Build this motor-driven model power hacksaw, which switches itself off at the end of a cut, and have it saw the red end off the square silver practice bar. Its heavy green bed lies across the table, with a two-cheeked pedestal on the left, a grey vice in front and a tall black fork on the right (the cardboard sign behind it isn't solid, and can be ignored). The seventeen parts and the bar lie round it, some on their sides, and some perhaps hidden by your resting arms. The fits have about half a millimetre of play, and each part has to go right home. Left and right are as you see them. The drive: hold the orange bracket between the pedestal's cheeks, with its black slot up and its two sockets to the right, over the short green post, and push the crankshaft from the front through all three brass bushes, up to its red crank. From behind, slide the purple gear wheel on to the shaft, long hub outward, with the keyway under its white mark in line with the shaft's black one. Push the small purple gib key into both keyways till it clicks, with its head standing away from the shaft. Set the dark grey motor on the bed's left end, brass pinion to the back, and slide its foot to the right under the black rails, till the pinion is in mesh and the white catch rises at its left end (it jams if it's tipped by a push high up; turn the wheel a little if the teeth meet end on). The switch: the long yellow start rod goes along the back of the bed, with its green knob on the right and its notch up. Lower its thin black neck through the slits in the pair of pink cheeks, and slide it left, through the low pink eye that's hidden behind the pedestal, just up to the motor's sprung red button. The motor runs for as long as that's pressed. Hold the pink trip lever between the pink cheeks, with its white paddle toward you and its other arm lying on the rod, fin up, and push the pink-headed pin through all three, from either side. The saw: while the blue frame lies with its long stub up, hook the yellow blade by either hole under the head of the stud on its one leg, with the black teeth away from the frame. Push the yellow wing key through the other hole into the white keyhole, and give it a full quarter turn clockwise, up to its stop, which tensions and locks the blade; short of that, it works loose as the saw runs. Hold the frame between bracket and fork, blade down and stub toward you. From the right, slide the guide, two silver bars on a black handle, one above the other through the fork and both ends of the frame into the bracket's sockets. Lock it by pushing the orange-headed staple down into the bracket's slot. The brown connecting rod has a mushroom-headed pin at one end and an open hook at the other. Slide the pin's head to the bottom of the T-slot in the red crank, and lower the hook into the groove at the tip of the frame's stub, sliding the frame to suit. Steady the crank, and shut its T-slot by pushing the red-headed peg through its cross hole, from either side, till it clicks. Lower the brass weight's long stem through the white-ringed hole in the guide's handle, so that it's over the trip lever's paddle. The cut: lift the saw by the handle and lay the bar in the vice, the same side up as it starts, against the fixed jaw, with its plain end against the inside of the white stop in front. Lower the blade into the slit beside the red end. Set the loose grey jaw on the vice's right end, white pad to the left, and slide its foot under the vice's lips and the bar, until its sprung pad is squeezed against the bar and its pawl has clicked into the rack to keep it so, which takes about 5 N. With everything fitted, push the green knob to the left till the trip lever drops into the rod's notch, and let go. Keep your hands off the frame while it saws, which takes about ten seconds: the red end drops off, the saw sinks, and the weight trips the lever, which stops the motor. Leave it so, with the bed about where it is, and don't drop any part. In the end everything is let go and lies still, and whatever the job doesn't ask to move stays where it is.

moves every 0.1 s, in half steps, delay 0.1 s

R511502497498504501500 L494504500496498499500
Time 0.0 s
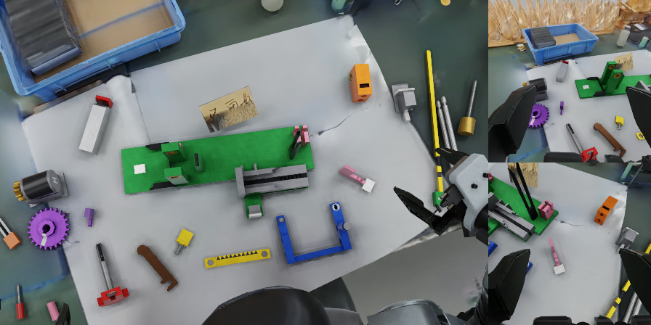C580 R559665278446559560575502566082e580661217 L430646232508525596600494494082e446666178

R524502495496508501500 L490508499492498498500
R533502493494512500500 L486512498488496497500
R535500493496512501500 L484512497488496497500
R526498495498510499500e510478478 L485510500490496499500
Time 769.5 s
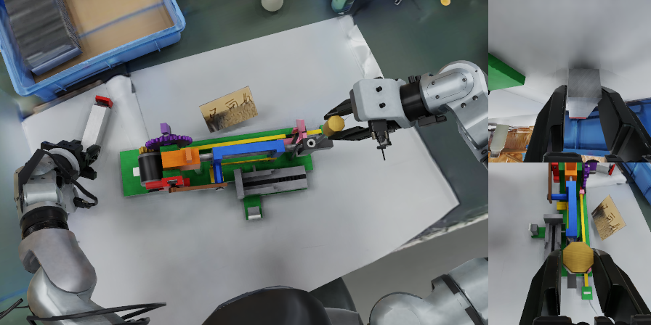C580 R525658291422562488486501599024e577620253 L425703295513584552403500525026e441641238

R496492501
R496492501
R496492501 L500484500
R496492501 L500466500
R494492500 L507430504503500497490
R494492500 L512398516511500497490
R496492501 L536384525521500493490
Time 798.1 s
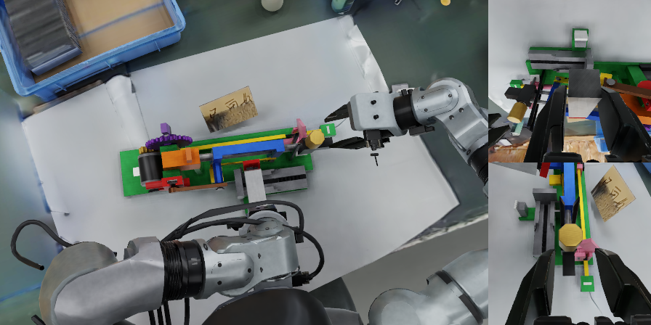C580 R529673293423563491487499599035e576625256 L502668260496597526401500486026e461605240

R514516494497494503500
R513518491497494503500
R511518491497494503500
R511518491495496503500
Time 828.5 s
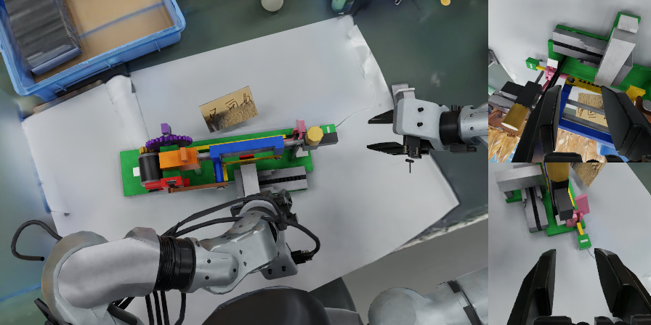C580 R545674293426566511513499599034e581621247 L507675268520590540408531477036e457613243

R532508528511536505500 L518474518492496469500
R530508525511534505500 L516474515494496471500
R528510525511534505500 L516472517494496471500
R533512524511536505500 L515472521494494469500
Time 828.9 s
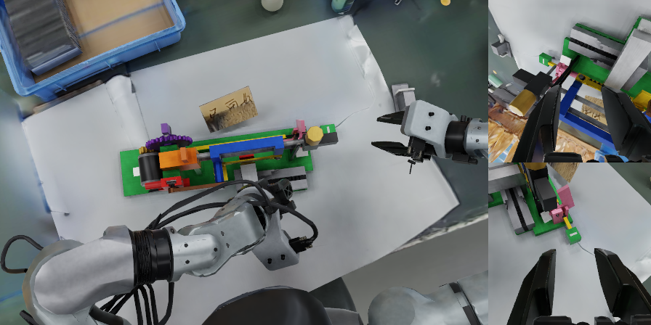C580 R548677295426562526531496595034e582621246 L509671271535587535416545471036e451616241

R531510523509534505500 L511472520496494472500
R533510524511534505500 L508472521496494472500
R535512523511536505500 L506470523496492472500
R534514520510534503500 L505472524496492472500
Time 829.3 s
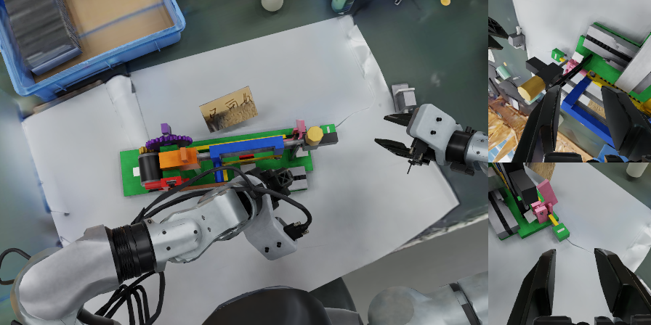C580 R551680296428558539545495589034e582621245 L509668274545583534424555465036e447618240

R531512521510532503500 L504470524498492472500
R531514521508532502500 L501470525499490473500
R534516520508534502500 L499468527500488471500
R527510516506526502500 L501476519500492479500
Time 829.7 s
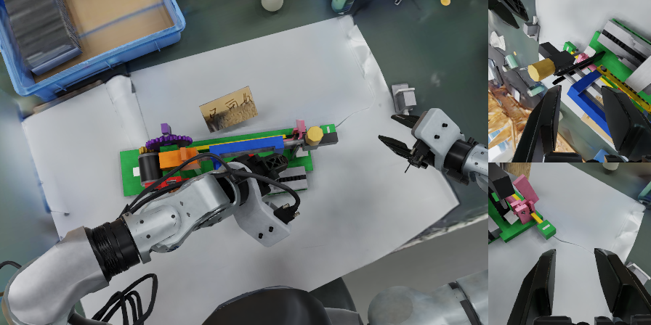C580 R554682298434554552559495581034e582623245 L508665279554576536436565458036e444620238

R527510514506524500500 L499476518501494482500
R529512515506526500500 L496474522502492480500
R532516513508530502500 L490472526501488475500
R529512515506526500500 L493474523502490480500
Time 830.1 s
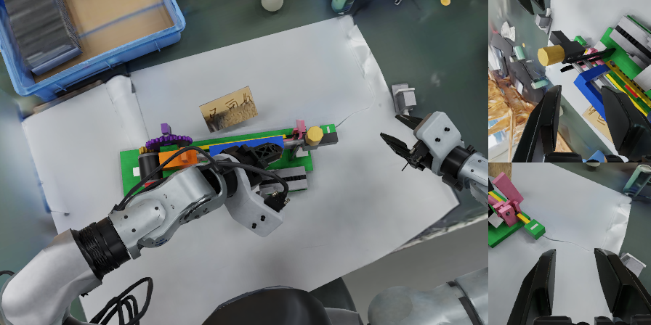C580 R556685300439550561568495573034e582625246 L506663282560570539446571454036e442622236

R531510515506524500500 L493476523504492480500
R532512513506526500500 L491476524504490480500
R532516511506528500500 L485476525504488478500
R533514514506528500500 L485474525504488478500
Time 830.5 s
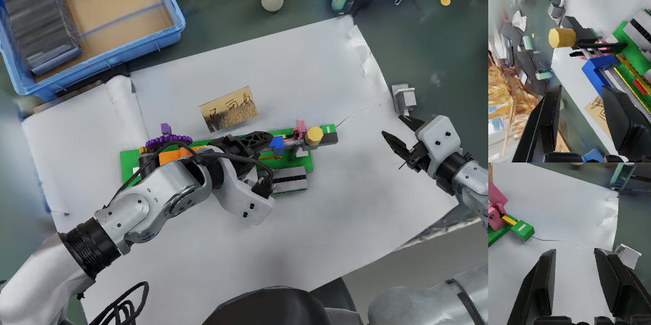C580 R559687301445547569577496564034e582627247 L503661286563564543457576450036e440624235

R532514511504524499500 L485474525504488480500
R532514511504524499500 L483474524505488483500
R534512512505524497500 L481476524505488483500
R532512511505524497500 L481476524505488483500
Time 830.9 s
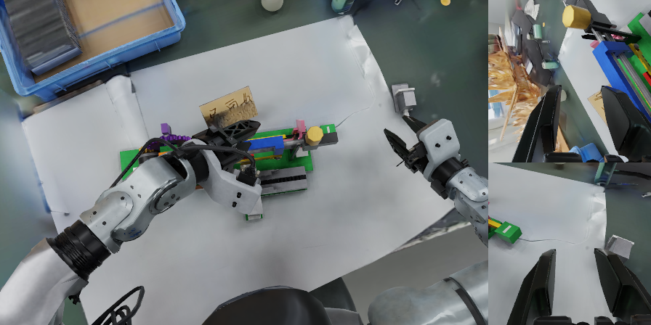C580 R561690302452544576584498554034e582630248 L499660290565558549469579448036e438626233

R531510509505522497500 L486478521504490485500
R531510507503522497500 L484478518506490485500
R531512507503522497500 L480480519506490485500
R529514508503522497500 L476480520506488485500
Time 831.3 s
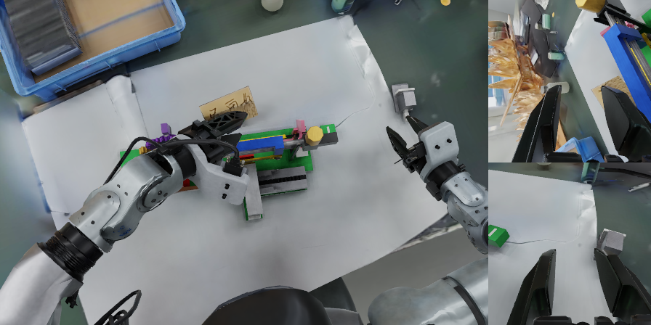C580 R563692303459541581589499545034e582633248 L495659293565553554478582447036e436627231

R529514506503520497500 L476478520506488487500
R531510509505520497500 L476478518506488487500
R529508506503518497500 L485480515505492489500
R527506508503516497500e505510491 L483482514507492490500
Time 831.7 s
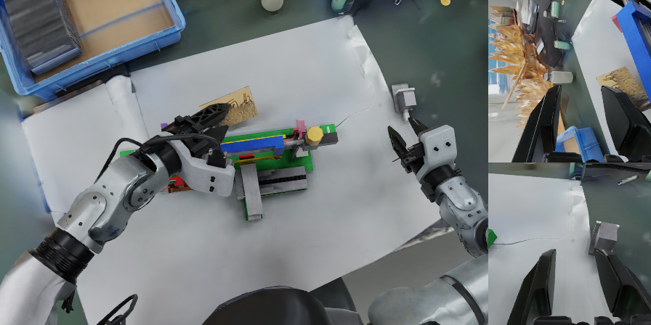C580 R564694303466540585593500537034e582636249 L490658296564548560487583446036e435628229

R527506508504516495500e505510489 L479482515507490490500
R523508509503516497500 L473482515507488490500
R515502513507514498500 L475480516507488490500
R521506508505516497500 L475480516509488490500
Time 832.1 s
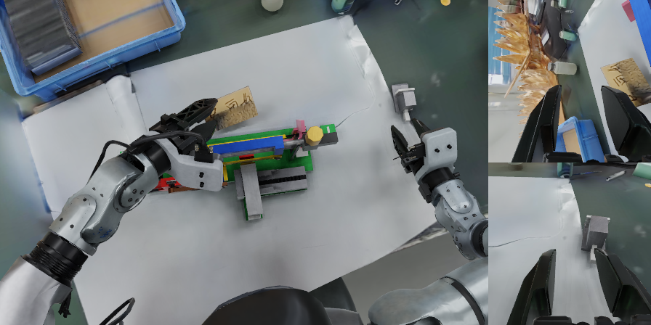C580 R566696304473538588596502529034e582639248 L484658298561544566495585447036e434629227

R523506509505516497500 L473482515509488490500
R523504507504514495500 L482482512507494491500
R523502507502512494500 L483482510506494493500
R522504504502512494500 L479482508508492494500
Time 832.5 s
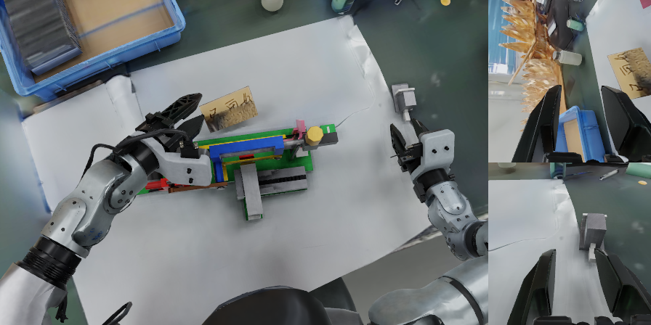C580 R567697305477536590597502524034e582641248 L480657299558542570500586449036e433630226

R522506504501512496500 L474484509508490494500
R522506504501512496500 L473486509508490494500
R524504505501512496500 L472486511508490494500
R524506505501514496500e506510487 L468486510508488494500
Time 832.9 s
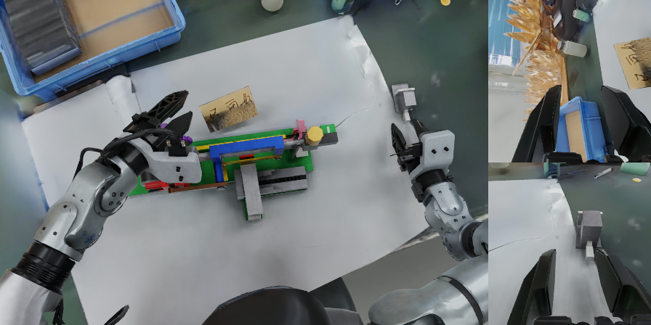C580 R568698305480536591598503520034e582643248 L475657300555539574505587451036e432630224

R524504505504514495500e506510487 L470486510507490496500
R514500508504508495500 L471486506509490496500
R507494510504502495500 L471488506509490498500
R512498503500502494500 L470490504509490498500
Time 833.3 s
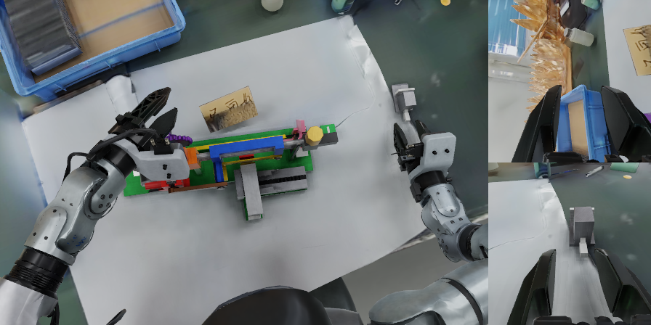C580 R569699305485534593599504514034e582644246 L469657301550536579510588454036e431630222

R512498503500502494500 L470492504507492498500
R512498501500502494500 L468492503507492498500
R514498502500502494500 L468490503508490500500
R513498504500502494500 L468490503508490500500
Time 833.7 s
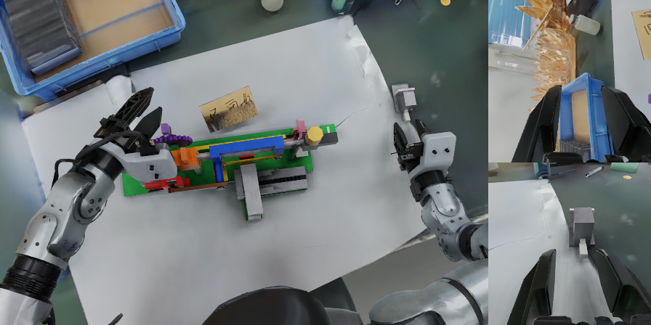C580 R569699305485535593599504514034e582644246 L463657302545533583513589457036e431630220

R514498502500504494500 L479492502506494500500
R516498503500504492500 L479492500506494500500
R514498502500504494500 L473492499506494500500
R514498502500502494500 L468492497506492502500
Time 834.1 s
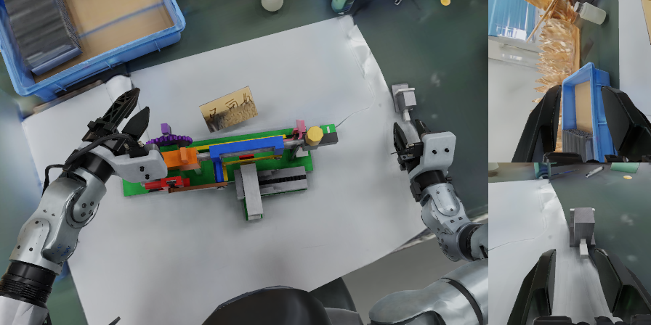C580 R569699305485535593599504514034e582644246 L457657301540532586514591460036e430630218

R512498501500502494500e505498489 L470492497508492502500
R514498502500504494500e505498489 L468492497508492502500
R511496505502502492500 L470494497508492502500
R508494509502502494500 L470494497508492502500
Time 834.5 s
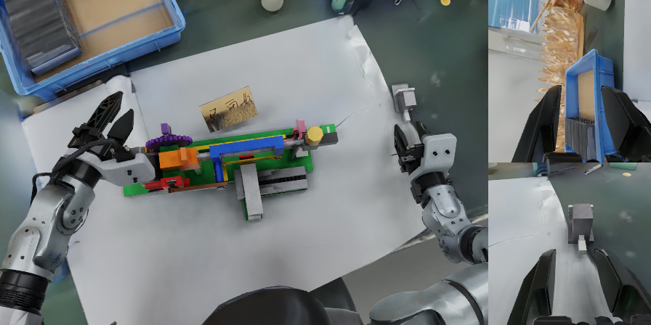C580 R569699305485535593599504514034e583645245 L452657300534530589515592463036e430630216

R512498503500502494500 L478492498506494502500
R512500501500502494500 L478494496506496502500
R513498504500502494500 L475494493506496502500
R514498502500504494500 L472496490507496504500
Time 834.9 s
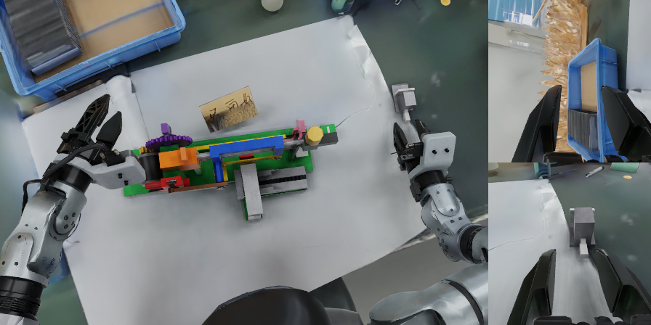C580 R569699305485535593599504515034e583645245 L448658299531529590514593465036e429630214

R514498502500504494500 L474494490507496504500
R514498502500504494500 L477496491505496504500
R514498502500502492500 L477496493505496504500
R514498502500502492500 L479496494506496502500
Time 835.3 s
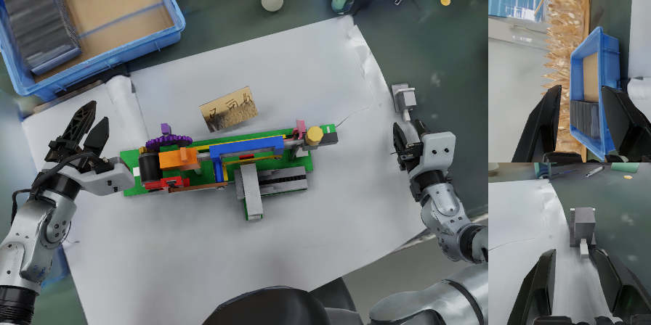C580 R569699305485535593599504515034e583645245 L443658297528528592513594467036e429630212

R514498502500502494500 L481496494506496502500
R514498502500504494500 L487494496
R516498503500504494500 L489496495
R516498503500504494500 L491496493
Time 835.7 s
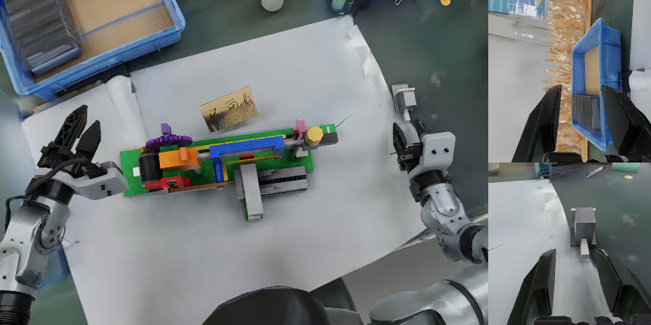C580 R569699305485535593599504515034e583645245 L440659296525527593512594469036e429630210

R516498503500504494500 L490498493504498501500
R514498502500504494500 L491498493
R514498502500504492500 L493498494
R514498502500502492500e505498491 L495498494
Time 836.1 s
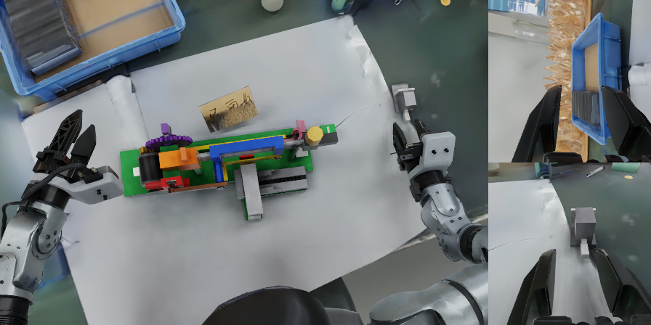C580 R569699305485535593599504514034e583645245 L438660295524527593511595470036e429630209

R514498502500502494500e505498489 L495496494
R511496505502502494500 L495496494
R508494509 L495496496
R510498503500502494500 L493498496504500501500
